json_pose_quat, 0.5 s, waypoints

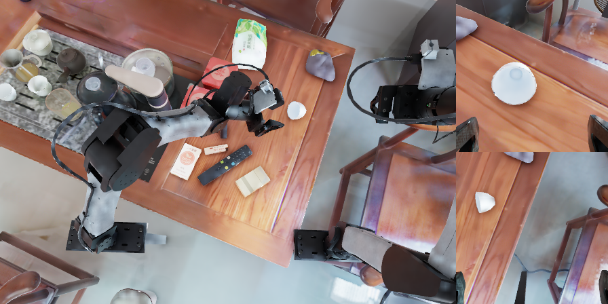R 273 -353 316, 47 -1 -88, 2 -100 2, 98. L 358 -144 87, 20 -86 -47, -97 -25 4, 80. Camera -6 -11 819, 31 0 -95, 4 -100 1
{"right": {"position": [0.273, -0.353, 0.316], "rotation": [0.006, 0.970, 0.014, 0.241], "gripper": 0.098}, "left": {"position": [0.358, -0.144, 0.087], "rotation": [0.330, 0.684, -0.515, 0.397], "gripper": 0.080}}

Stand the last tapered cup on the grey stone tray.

{"left": {"position": [0.387, -0.172, 0.093], "rotation": [0.354, 0.649, -0.515, 0.434]}}
